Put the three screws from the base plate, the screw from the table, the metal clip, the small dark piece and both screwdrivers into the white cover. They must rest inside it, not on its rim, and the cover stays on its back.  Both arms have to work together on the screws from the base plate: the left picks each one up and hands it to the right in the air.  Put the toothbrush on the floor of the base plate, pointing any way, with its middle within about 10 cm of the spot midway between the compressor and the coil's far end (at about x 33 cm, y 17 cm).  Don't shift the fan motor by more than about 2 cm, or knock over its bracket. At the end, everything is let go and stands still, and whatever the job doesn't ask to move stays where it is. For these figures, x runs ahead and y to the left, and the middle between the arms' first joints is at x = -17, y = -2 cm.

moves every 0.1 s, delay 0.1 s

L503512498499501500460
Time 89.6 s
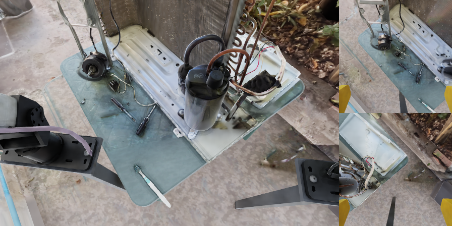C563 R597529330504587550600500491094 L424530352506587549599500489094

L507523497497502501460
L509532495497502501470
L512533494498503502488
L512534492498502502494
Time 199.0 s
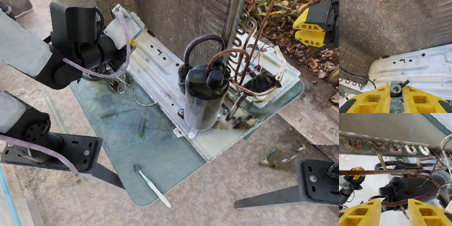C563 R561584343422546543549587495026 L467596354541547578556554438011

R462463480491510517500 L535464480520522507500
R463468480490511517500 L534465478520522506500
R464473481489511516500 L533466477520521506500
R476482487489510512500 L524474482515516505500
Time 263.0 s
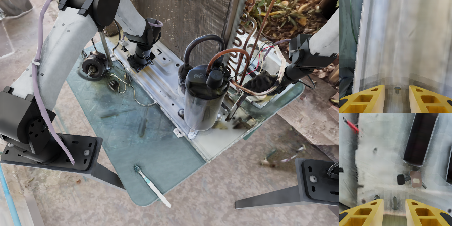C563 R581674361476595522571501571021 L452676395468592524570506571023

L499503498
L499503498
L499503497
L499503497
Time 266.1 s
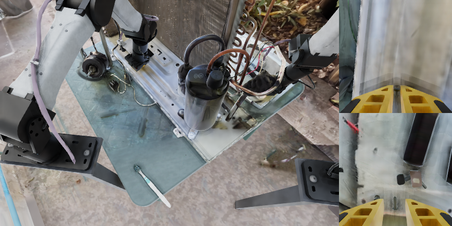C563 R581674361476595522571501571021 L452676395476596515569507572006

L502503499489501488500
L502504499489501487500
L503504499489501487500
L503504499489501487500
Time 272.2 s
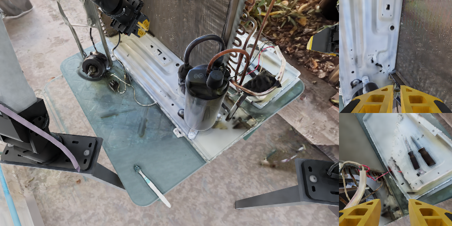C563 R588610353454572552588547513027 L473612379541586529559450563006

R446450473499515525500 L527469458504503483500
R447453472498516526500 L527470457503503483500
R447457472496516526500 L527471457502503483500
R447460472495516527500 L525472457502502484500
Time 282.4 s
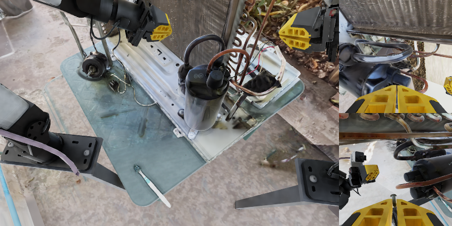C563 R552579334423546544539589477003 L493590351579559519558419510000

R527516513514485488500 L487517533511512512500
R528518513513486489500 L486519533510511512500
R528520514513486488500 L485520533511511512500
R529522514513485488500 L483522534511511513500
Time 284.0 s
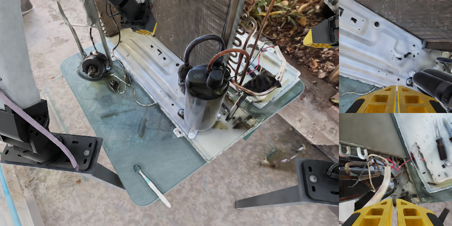C563 R585610356435571526576560525003 L476618382545589509583462459000

R518533505503490489500 L470527526507508517500
R516535504503490489500 L468529525506509518500
R515537505503489488500 L465530526506509519500
R512534503502490489500 L467527525506508517500
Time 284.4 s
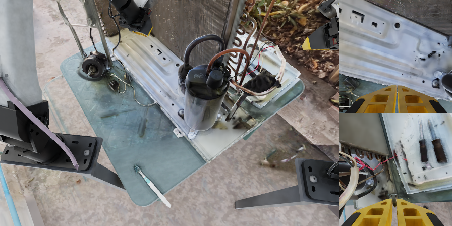C563 R590619360442578524580548536003 L470626389533594511582477448000

R510536501501490489500 L464529523506508518500
R508538501502489488500 L462530525506509519500
R504535501501490489500 L465527523505508517500
R498539498500489489500 L463528523506508518500
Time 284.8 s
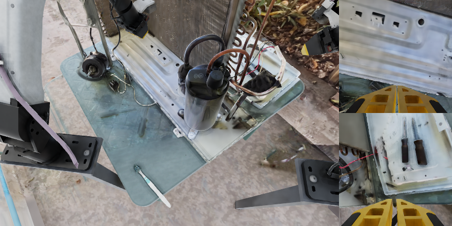C563 R595629364451584524582535545003 L463634395520597514579493439000

R496543499501488488500 L461529524506509518500
R496541498500489490500 L464527523506508517500
R491543494499489490500 L462528523506508518500
R489545495500489488500 L460529525506509519500
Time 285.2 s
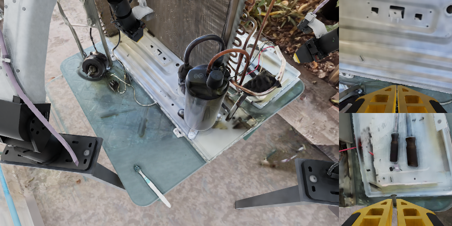C563 R594639367459588524581523554003 L456642401509598518572506431000

R488541493500490489500 L463526523506508517500
R482544486498490490500 L462528522506508518500
R480546482497490489500 L461529521506508519500
R479546476495491490500 L464528520505507518500
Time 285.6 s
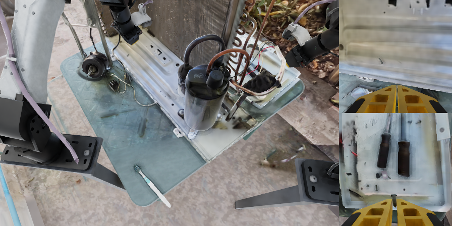C563 R591649371469591528577507563003 L449650408497597525562521425000

R481551472493493492500 L464531518503505516500
R488551473493495494500 L465532518503503513500
R493548474493496496500 L467531517503502510500
R494540478494497497500 L470526512501501509500
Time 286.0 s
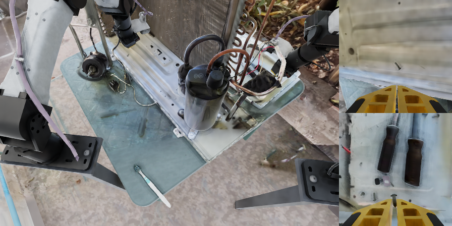C563 R586661369475593526573501568003 L442660413489595530553531421000

R496530486497497498500 L475522510501500507500
R497523491498498499500 L479519509501499505500
R498521490497498500500 L481517508500498504500
R497521488496498500500 L481516506500497503500
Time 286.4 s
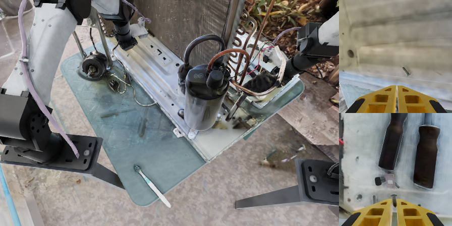C563 R585669368476594525572500569003 L439666417486594531550534420000

R497520487496498500500 L481515504500497503500
R497518487496498500500 L482514500499497503500
R497514487496498500500 L484511499499497503500
R497512487497499500500 L485509499499497503500
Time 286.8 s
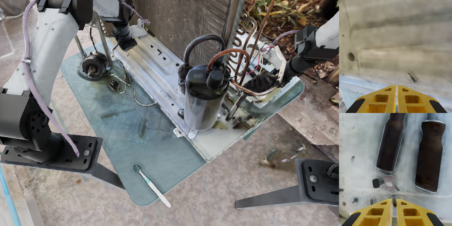C563 R585671368476594525572500569003 L438668418486594532549534420000

R497511487497499500500 L485507499499497503500
R497511486496498500500 L485507499499497503500
R496512484495498500500 L485507498499497503500
R496512484495498500500 L485507498499497503500
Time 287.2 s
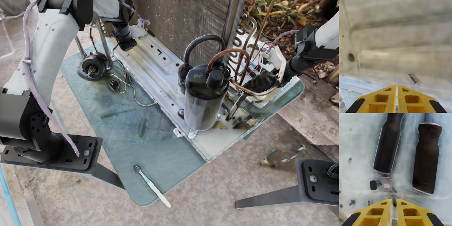C563 R585672368477594526572499569003 L437669419486594532549535420000

R496510485496499500516 L487507497499497503500
R497507489497499500516 L491504498499498502500
R499503492498499500508 L496501499
R499503493
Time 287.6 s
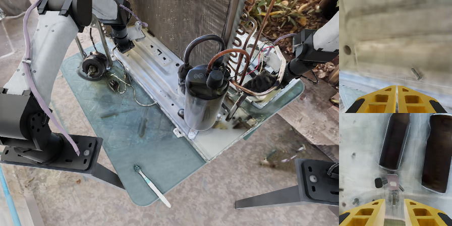C563 R585674366476594524571500570018 L434671418483594530550535421000

R499502493 L501499502
R499502495 L501499501
R500501498 L501502501
L500506501
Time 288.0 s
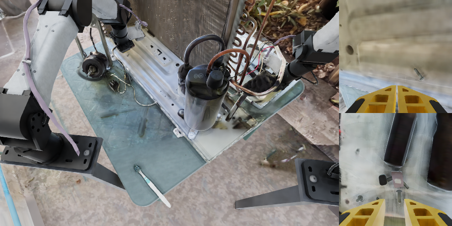C563 R584674365476595522571501570018 L434670418483593531550535421000

L499508501
L499507499
L499505498
L499502499
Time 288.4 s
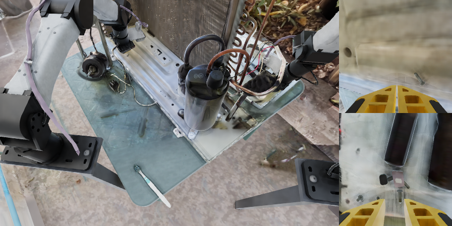C563 R584674365476595522571501571018 L434672419483594531550535421000

hold
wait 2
L502503501499500500504
L505505502
L508506503
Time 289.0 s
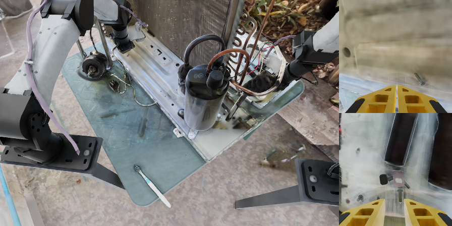C563 R584674364476595522571502571018 L434672419482594530551535421000

L511507502
L509504501
L507502500
L507500499
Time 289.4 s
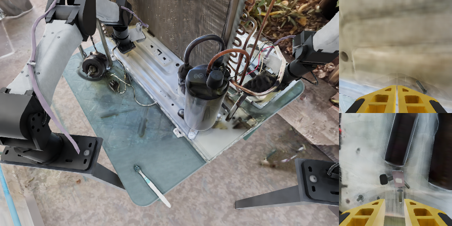C563 R584674364476595522571502571018 L434674420482594530550535421000

L507500500
L507500499
L507500499
L506501499
L504500499
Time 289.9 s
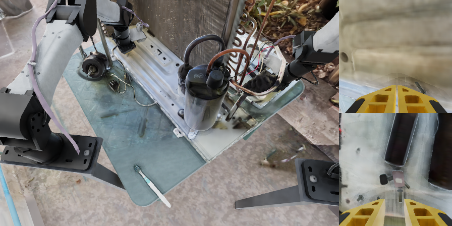C563 R584674364476595522571502571018 L435674420482594530551535421000

L501503498499500500500
L499505497
L499506496498500500500
L499507495
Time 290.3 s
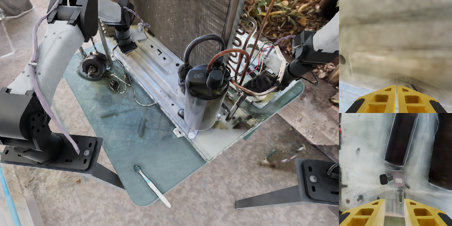C563 R584674364476595522571502571018 L436675419482594529551534421000

L499506496498500500500
L499506496
L499504497
L499504497
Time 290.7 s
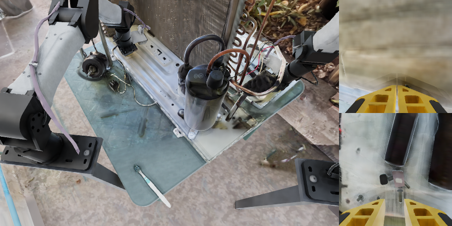C563 R584674364476595522571502571018 L435676418482594528551533421000

L499504497
L499504497
L499504497
L499504497
L499504497
L499504497
L499504497
L499504497
L499504497
L499504497
L499504497
L499504497
L499504497
L499504497
L502505497
L504506497
L507505492497500499500
L510505486495500498500
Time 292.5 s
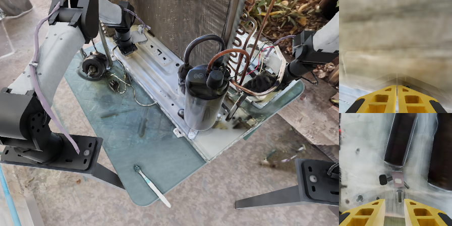C563 R584674365476595522571501571018 L435676418482594528551534421000

L516505477493500496500
L521506467491500495500
L527505459488501493500
L531506456487501491500
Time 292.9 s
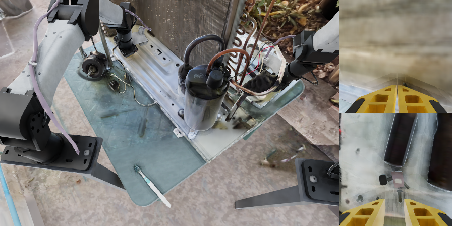C563 R584674365476595522571501571018 L436676416481595527552533421000

L500500500500500500500
L500500500500500500500
L499500505
hold
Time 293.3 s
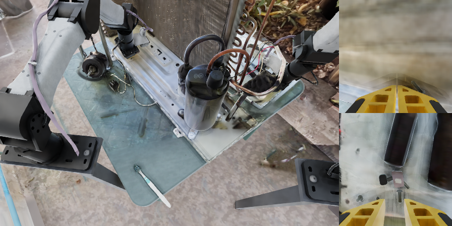C563 R584674365476595522571501571018 L438676414481595525552531421000

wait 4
L501501501
L504501502
L505501502
L507501502
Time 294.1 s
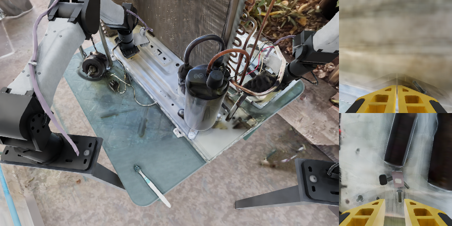C563 R584674365476595522571501571018 L438676414481595526552532421000

L510501501
L510501501
L509501500
L509501499
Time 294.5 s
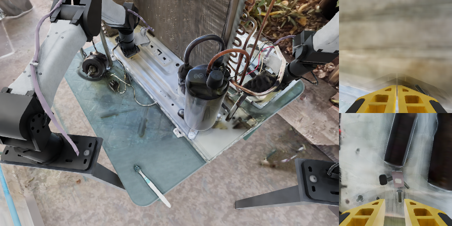C563 R584674365476595522571501571018 L438676415480594526551533421000

L509501499
L509501499
L509501499
L508501499
L508501499
L509501499
L510493505501501498500
L511485510503501497500
L512485509502495494536
L514484508502488490536
L516486505501483486520
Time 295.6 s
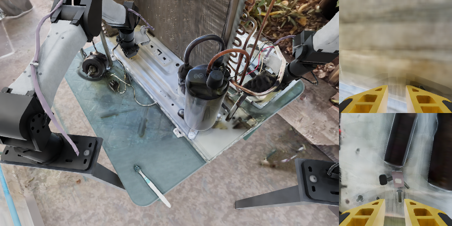C563 R584674365476595522571501571018 L438675417479594528554535423026

L516488502500481484500
L516487504501480483500
L514486506502479483500
L513485506502478483500
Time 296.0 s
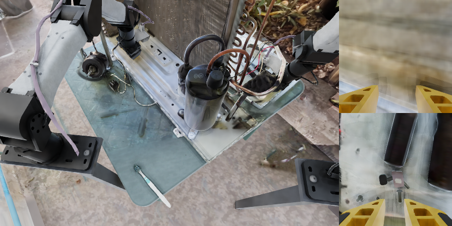C563 R584674365476595522571501571018 L441675415485596524572527436036

L514484506502478482500
L513483506502477483500
L510482506501477483500
L511481506501477483500
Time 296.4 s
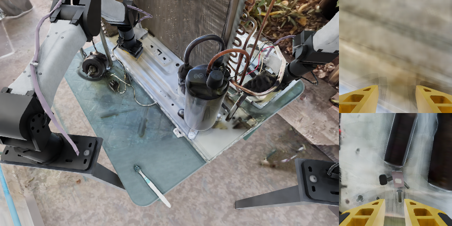C563 R584674365476595522571501571018 L443675414491597522585519451036

L512479506502478482500
L510481506502484486500
L507483506502490490500
L505485507502495494500
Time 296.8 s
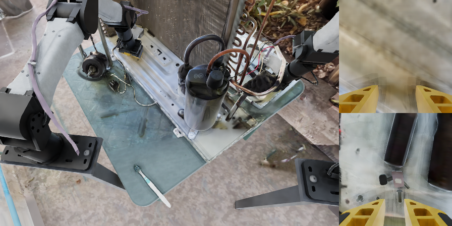C563 R584674365476595522571501571018 L444676413498598521594509468036

L503487506502498495500
L502489505502499496500
L502489504502499496500
L502489504501499497500
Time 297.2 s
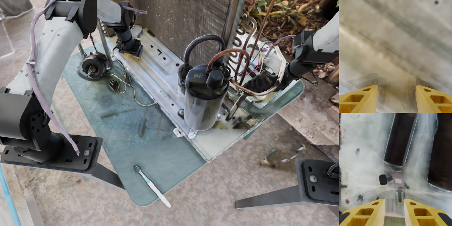C563 R584674365476595522571501571018 L444676413500598522595507471036

L502489504
L502489505
L502489505
L502489505
L502489505
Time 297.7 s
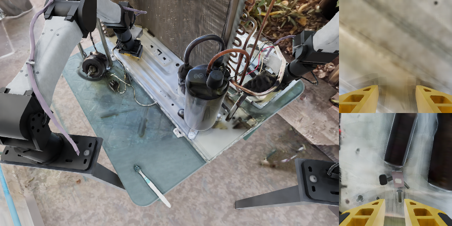C563 R584674365476595522571501571018 L445676413501598522596506471036

L501489505
L500489505
L500489506
L499489507
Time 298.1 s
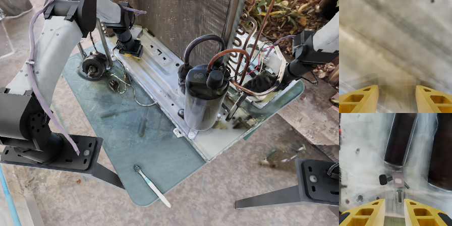C563 R584674365476595522571501571018 L445676412502598521596504472036

L499489509
L499489509503500500500
L499490509503500500500
L499493507
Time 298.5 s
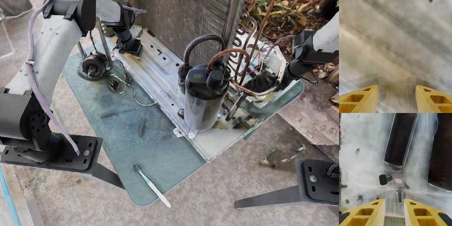C563 R584674365476595522571501571018 L445675412503598521596503472036

L499497505
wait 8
L509499499500497501500
L516498498500495501500
L516498498500494500500
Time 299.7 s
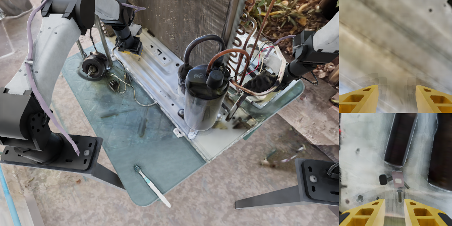C563 R584674365476595522571501571018 L445673413503597522596504473036

L520497498500494501500
L522496497500494501500
L521496497500495501500
L518496496499495501500
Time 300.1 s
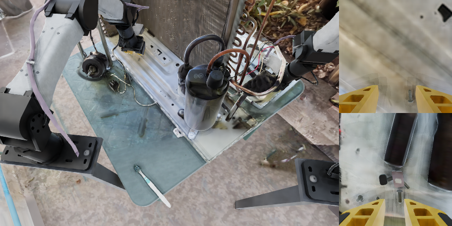C563 R584674365476595522571501571018 L449673413502597523598504478036

L513496497499496501500
L507499497499497501500
L504502496
L502504494
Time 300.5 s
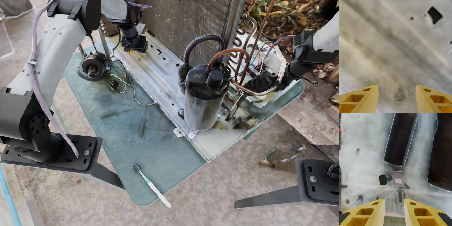C563 R584674365476595522571501571018 L451673413501597522598503481036

L501506493
L501506493
L500506492
L500506491
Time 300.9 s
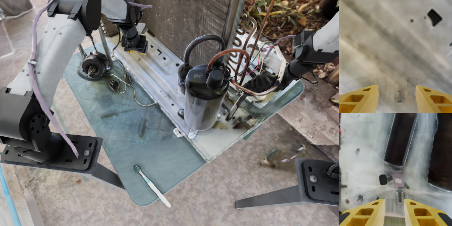C563 R584674365476595522571501571018 L451672413501597523598503481036

L501506491
L500506491
L500506491
L501506492
L502504494
L502503496
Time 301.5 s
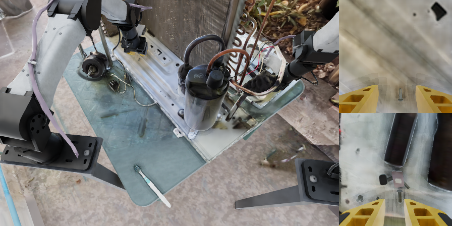C563 R584674365476595522571501571018 L451673412500598522598504482036

L503502497
L503501499
L502501499
hold
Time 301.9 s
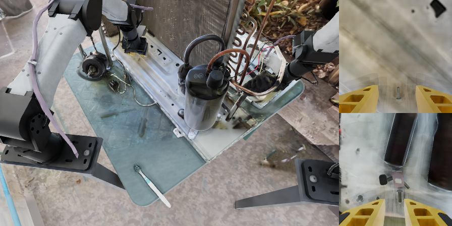C563 R584674365476595522571501571018 L451674411500598522598504482036

hold
hold
L501502499500498500486
L502503499500495500486
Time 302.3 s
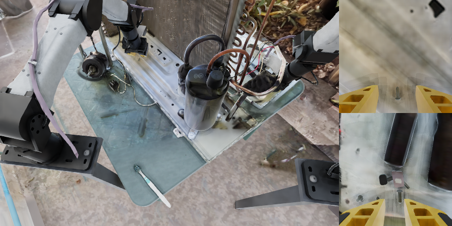C563 R584674365476595522571501571018 L452674411500598522598504482029

L501505497499496501493
L500507496499497501500
L499509495
L498511494498499501500
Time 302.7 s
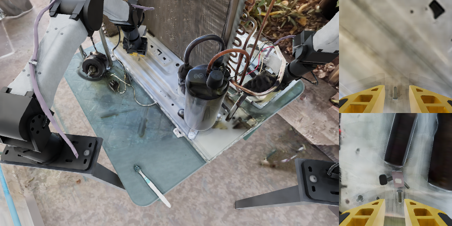C563 R584674365476595522571501571018 L452674411499598522599505485023

L498513492
L498515491497500500500
L498515491497500500500
L498515491497500500500
L498515491497500500500
L498515491497500500500
